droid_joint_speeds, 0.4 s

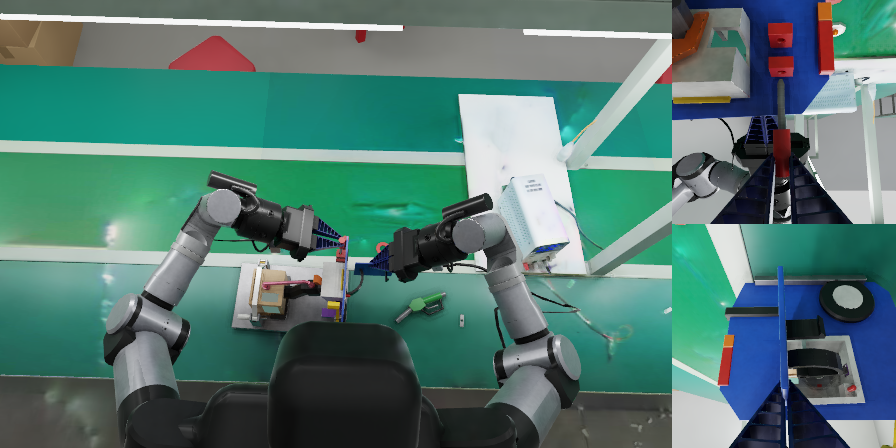R joints -41 -43 18 -87 -89 83 26, 399 -101 184, 1 64 -77, -100 0 -1, 4. L joints -51 35 -26 -72 105 73 -19, 430 -21 244, -4 -86 -50, 100 -5 0, 14. Camera 30 -11 1227, 41 0 -91, 3 -100 1

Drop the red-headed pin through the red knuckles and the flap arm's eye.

[-0.04, 0.03, 0.02, 0.04, 0.02, -0.01, 0.01, 1.00, 0.00, 0.00, 0.00, 0.00, 0.00, 0.00, 0.00, 1.00]
